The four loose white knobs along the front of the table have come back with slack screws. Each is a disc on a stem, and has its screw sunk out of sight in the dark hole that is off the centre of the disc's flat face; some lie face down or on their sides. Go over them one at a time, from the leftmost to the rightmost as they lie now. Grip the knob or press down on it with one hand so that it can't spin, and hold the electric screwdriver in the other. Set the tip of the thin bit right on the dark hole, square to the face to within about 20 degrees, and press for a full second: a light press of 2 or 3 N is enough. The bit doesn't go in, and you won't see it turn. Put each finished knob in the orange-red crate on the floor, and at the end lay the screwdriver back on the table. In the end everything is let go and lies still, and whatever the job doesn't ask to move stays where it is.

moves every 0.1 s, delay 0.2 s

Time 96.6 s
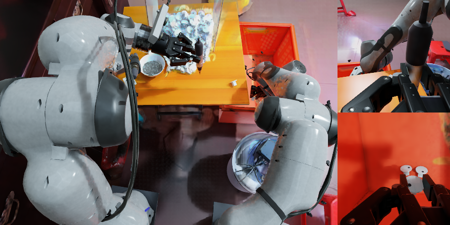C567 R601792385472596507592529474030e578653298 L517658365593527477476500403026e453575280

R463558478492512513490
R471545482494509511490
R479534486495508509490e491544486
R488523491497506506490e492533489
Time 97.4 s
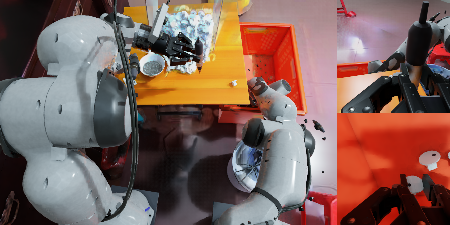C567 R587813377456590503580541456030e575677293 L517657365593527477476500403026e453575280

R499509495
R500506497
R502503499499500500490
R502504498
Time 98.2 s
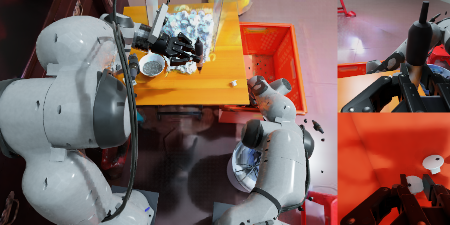C567 R587812379456589503580541456030e575678293 L517657365593527477476500403026e453575280

R499510493
R500510493
R500509493
R500509493
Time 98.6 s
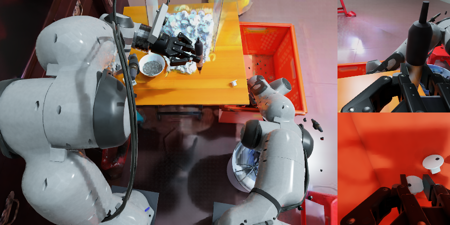C567 R587812379456590503580541456030e575678293 L517657365594527477476500403026e453575279

R500509493
R500509493
R500509493
R501508494
R502506496
R502503498
R502501498
R502501498
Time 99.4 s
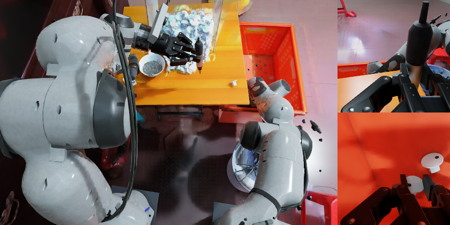C567 R586814378456590503580541456030e575680292 L517657365594527477476500403026e453575279

R502501498
R502500498
R502501497
R502501497
R502500498
R502500498
R503500498
R502500498
R502500498499500499516
R502500498499500499516
R502500498499500499516
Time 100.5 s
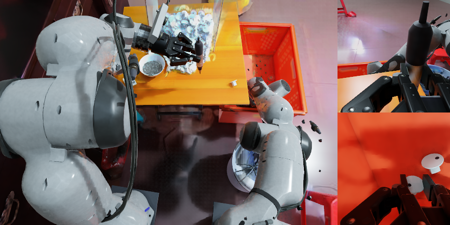C567 R586814378456590503580541456033e574680292 L517657365594527477476500403026e453575279

R502500498499500499509
R502500498
R502500498
R502500498
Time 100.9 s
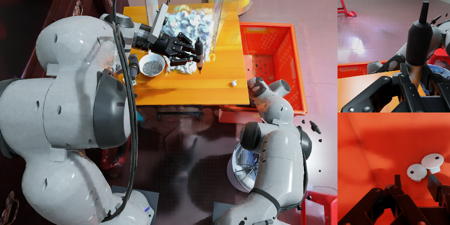C567 R586814377456590503580541456046e574680292 L517657365594527477476500403026e453575279

R502500499
hold
hold
hold
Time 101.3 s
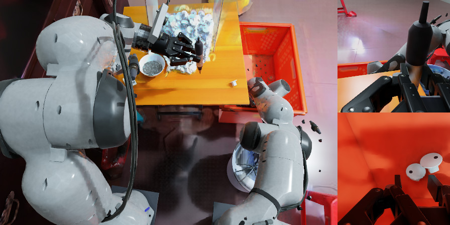C567 R587814377456590502580540456045e575680292 L517657365594527477476500403026e453575279

R503496502501500500500
R505493504502499499500
R512483511504497497500
R517474517506496495500
R523466522508494494500
R525461522508492493500
R525458521508491492500
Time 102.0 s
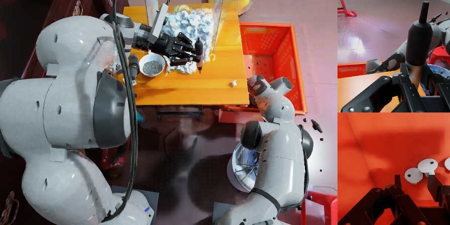C567 R591809382460591505582539459045e575677293 L517657365594527477476500403026e453575279

R524458519509490492500
R519450512509487493500
R513443505509484493500
R505428494508480494500
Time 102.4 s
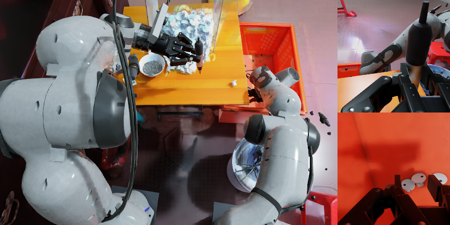C567 R599797390466593511588536469045e576666296 L517657365594527477476500403026e453575279

R497415486508476495500
R490405478508474496500
R486400472508473497500e487380493
R482399467508472497500e485384484
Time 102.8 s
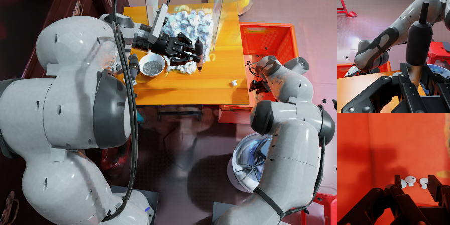C567 R604773393469594513595532494045e576643298 L517657365594527477476500403026e453575279

R481400464507472497500
R480401463506476497500
R479402461504479498500
R477402461502484498500
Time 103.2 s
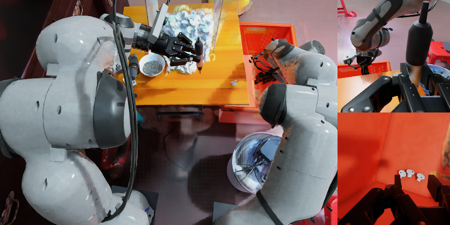C567 R602748391470594514595527518045e574620295 L517657365594527477476500403026e453575279

R476403462501488499500
R474404464500492499500
R474405465499494499500
R468412465498496497500
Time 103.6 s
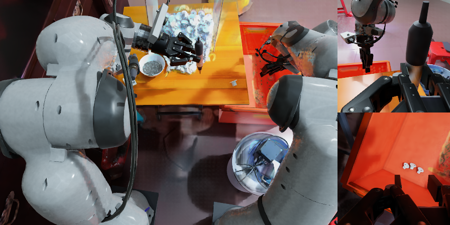C567 R599719385471595512592524530045e569598286 L517657365594527477476500403026e453575279

R463419466497497496500
R446437465496498493500
R433453464495498490500
R419470462494498487500
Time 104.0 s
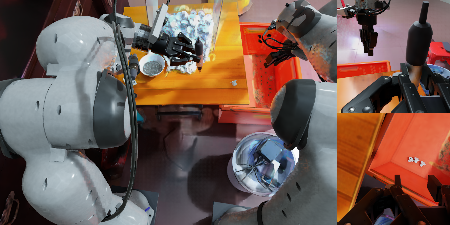C567 R591693379476597510592520533045e561583273 L517657365594527477476500403026e453575279

R411480461493497485500
R419491466495498486500
R431498471497498488500
R455509479500499492500
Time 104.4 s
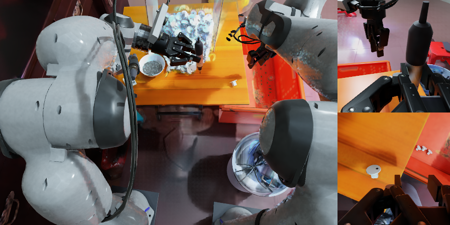C567 R567685371490600500594509534045e552575263 L517657365594527477476500403026e453575279

R475517485501499495500
R490519491
R496517495
R497513498
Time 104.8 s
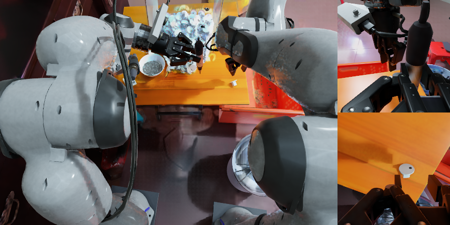C567 R556689366498600497594503534045e548572259 L517657365594527477476500403026e453575279

R497510501
R496507502
R496505502
R496504502
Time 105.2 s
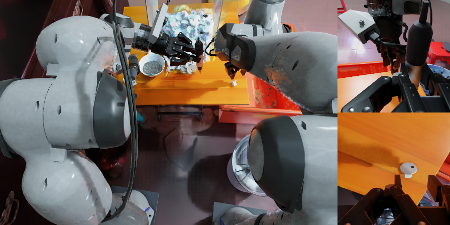C567 R556691365498600497594503534045e548573260 L517657365594527477476500403026e453575279

R496504502
R496503502
R496503502
R496503502
R496503502
R496503502
R496503501
R496502500
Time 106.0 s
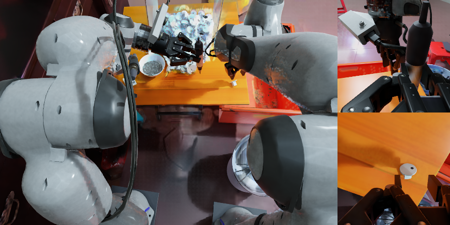C567 R556692365498600498594502534045e548573260 L517657365594527477476500403026e453575279

R497500500
R499499500
hold
hold
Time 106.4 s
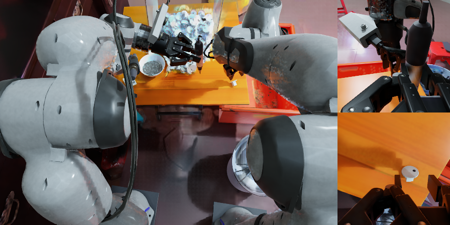C567 R555693365498600499594502535045e548573260 L517657365594527477476500403026e453575279

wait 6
R499498499
R499505500
R498512500
R498521500
R498528500
R499531501
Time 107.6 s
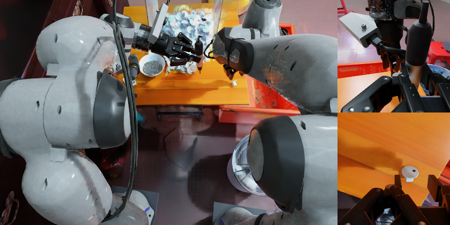C567 R555694365498600499594502535045e548573260 L517657365594527477476500403026e453575279

R499530502
R499525503
R499520503
R499514503
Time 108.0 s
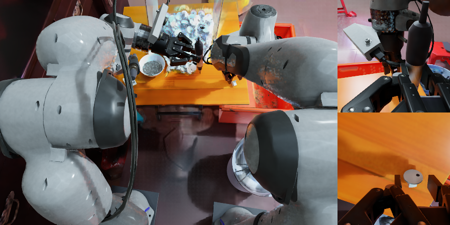C567 R555701365499600499594502535045e547574263 L517657365594527477476500403026e453575279

R499510503
R499507502e494504506
R499506502e494503505
R500506502500498501460
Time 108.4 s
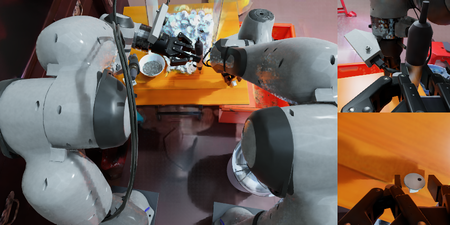C567 R555703365498600499594502534045e547575265 L517657365594527477476500403026e453575279

R499506502500498501460
R500506502500498500460
R500506502500499500467
R500506502500499500471
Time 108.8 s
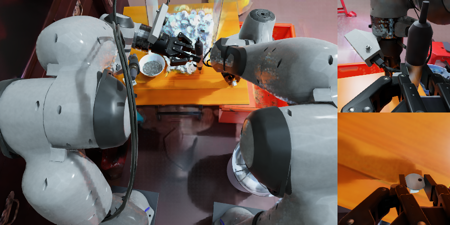C567 R555703365498600499594502535029e547575265 L517657365594527477476500403026e453575279

R500506502500499500471
R500506502500499500471
R500506502
R500506502
R500506502
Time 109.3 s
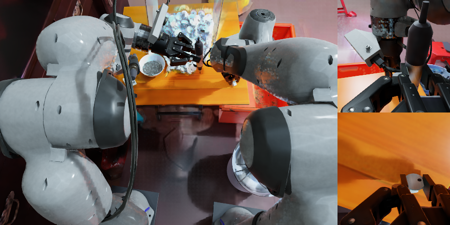C567 R555703365498600499594502535029e547575265 L517657365594527477476500403026e453575279

R500506502
R500497502500499501490
R499489501501498502490
R497476501504494505490
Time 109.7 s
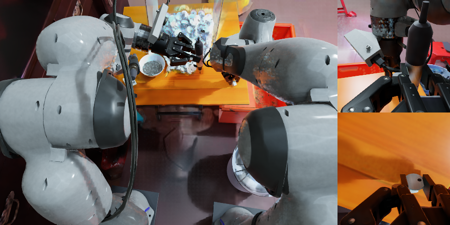C567 R555703365497600499593503536029e546575265 L517657365594527477476500403026e453575279

R495464501507491508490
R490461498510487512490
R488462494513483515490
R484470489515480517490
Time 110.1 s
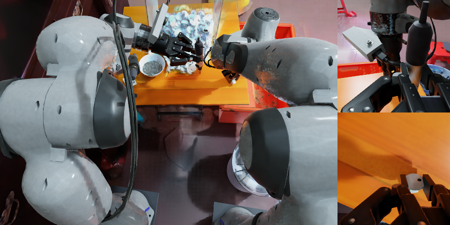C567 R553699367491600504590506543029e547574263 L517657365594527477476500403026e453575279

R481478486516479518490
R479482485516478519490
R478484486517478518490
R479483487517478518490 L504496500
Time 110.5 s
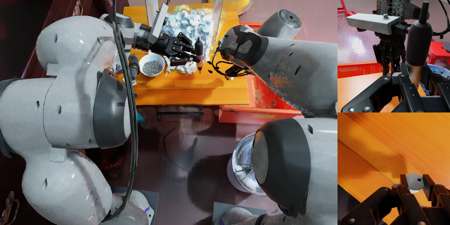C567 R548695366470594515577515562029e549572258 L517657365594527477476500403026e453575279

R478483487517477519490 L508493500
R478482487516476520490 L518484500500501498490
R479480489516476521490 L527475499499501496490
R482481492516476521490 L534470498499500495490
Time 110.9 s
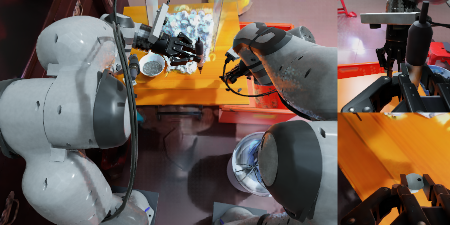C567 R543694364450584522559514580029e551571257 L518657365594526477476501403026e453575279

R484483494516476521490 L537468497498500495490
R485485498515476521490 L531480497497500497490
R487486501515477520490 L525492498497500498490
R489487503512481517490 L515503499
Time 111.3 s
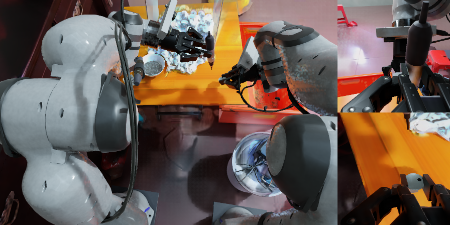C567 R540692361431569521537508593029e555573259 L529650365595520476475503403026e455575279

R490487504510484515490 L509510500
R491487504506488511490 L504511501
R491485504504491509490 L503510501
R492485503502494507490 L503507501
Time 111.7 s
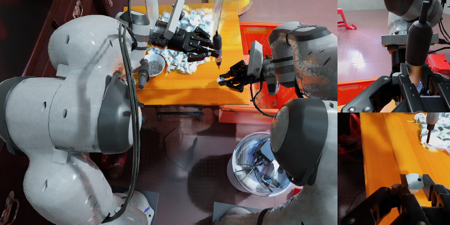C567 R539692361420558517522501598029e558576264 L532651364595519476475502403026e456575279

R493484502501495506490 L503504501
R494484501501496506490 L502502501
R495484500500497505490 L502501501
R495484500500497505490 L502501501
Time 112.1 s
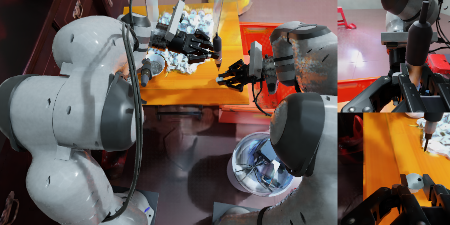C567 R538692362418556516518499598029e559577267 L532653364595518476475501403026e456576280

R495484500500497505490 L502501501
R495484500499497505490 L502501501
R495484499499497505490
R495485499499497505490
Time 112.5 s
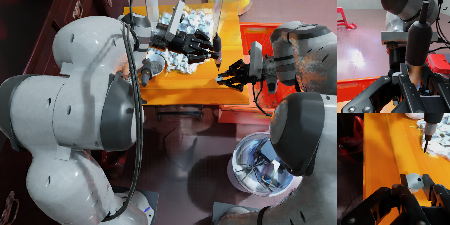C567 R538692362418555516518499598029e559577267 L533653364595519476475501403026e456576280

R495485499499497504490
R496485499499497504490
R496485500499497504490
R496485499499497504490
R496485499499497504490
R495486499499497504490
R495486499499497504490
R496486499499497504490
R496486499499498504490
R496486499499498504490
R496485499499498504490 L501507500
R496485499499498504490 L502514501
R496485499499497504490 L502514501
R496486499499497504490 L502516501
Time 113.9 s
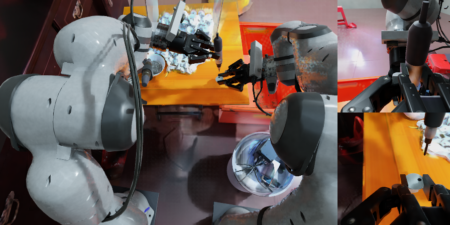C567 R538692362418555516518499598029e559577267 L533654364595519476475501403026e457576281

R496485499499497504490 L502515501
R495486499499497504490 L502513501
R495486499499497504490 L502511501
R496486499499497504490 L501509501
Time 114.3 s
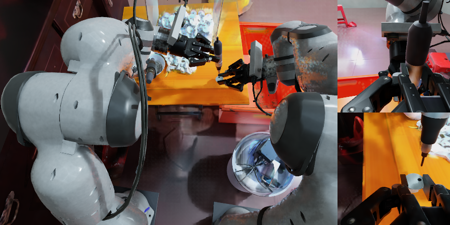C567 R538692362418555516518499598029e559577267 L534659364595519476476500403026e457577283

R496486499499498504490 L501509501
R496485499499498504490 L501506501
R496485499499498504490 L501505501
R496485499499498504490 L501505501
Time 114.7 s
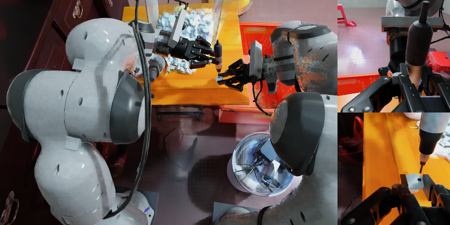C567 R538692362418555516518499598029e559578267 L534661364595519476476500403026e458578284

R496485499499497504490 L500504501
R496485499499497504490 L500504500
R497487499499498503490 L500503500
R497489498499498503490
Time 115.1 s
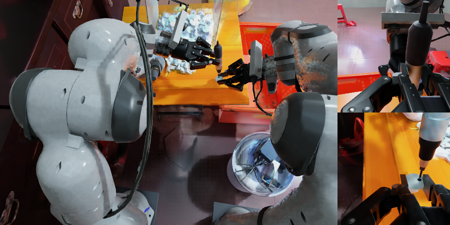C567 R537691362417554515517499598029e559578267 L534663365595519476475500403026e458579285

R497490498499498503490
R496490498499498503490
R496490497499498503490
R496490498499498503490
